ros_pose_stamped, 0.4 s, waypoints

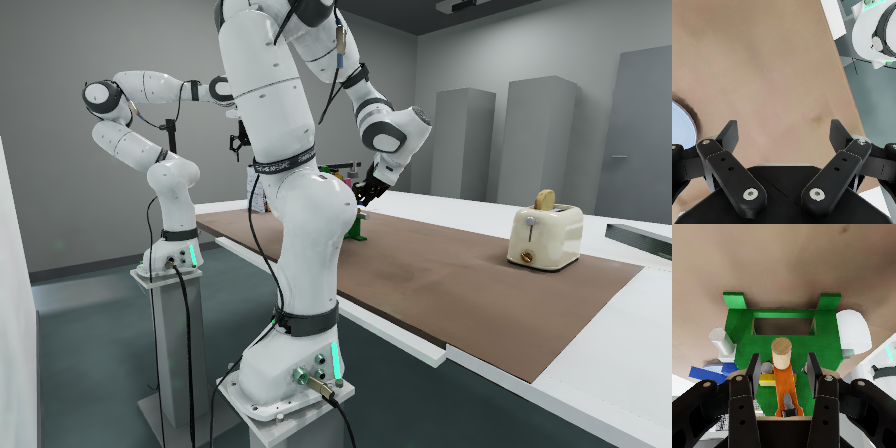R 404 -122 154, 2 66 -75, -100 2 -1, 46. L 283 398 271, 0 1 -100, -90 43 0, 87. Camera -346 -914 327, 62 75 -22, 77 -64 0
right_pose: {position: {x: 0.4044, y: -0.1217, z: 0.1540}, orientation: {x: -0.655, y: 0.668, z: 0.244, w: 0.257}}
right_gripper: {position: 0.0456}
left_pose: {position: {x: 0.2827, y: 0.3979, z: 0.2711}, orientation: {x: -0.535, y: 0.845, z: 0.003, w: 0.001}}
left_gripper: {position: 0.0871}

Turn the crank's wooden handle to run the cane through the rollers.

right_pose: {position: {x: 0.4094, y: -0.1054, z: 0.1355}, orientation: {x: -0.653, y: 0.668, z: 0.251, w: 0.255}}
left_pose: {position: {x: 0.2825, y: 0.3978, z: 0.2709}, orientation: {x: -0.535, y: 0.845, z: 0.003, w: 0.001}}
left_gripper: {position: 0.0876}
